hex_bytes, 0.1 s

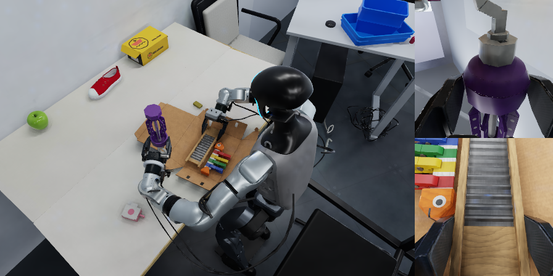R 15 928 691, -35 63 -69, -89 1 46, 62. L -156 762 554, 9 -10 99, -100 2 9, 57. Camera 958, 0 81 59, 100 0 0

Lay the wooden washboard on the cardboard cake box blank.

7EC800814800800800715800800800800800800819
